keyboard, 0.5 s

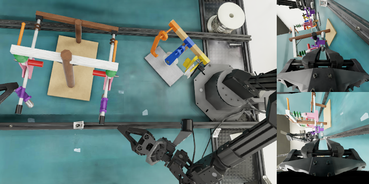R 111 648 45, -76 31 57, 33 94 -6, 26. L -177 648 145, 82 29 50, -33 95 -1, 14. Camera 758, 22 95 22, 98 -22 0

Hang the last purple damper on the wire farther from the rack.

L> d6 f1 w7 k5 e15 j1 x14
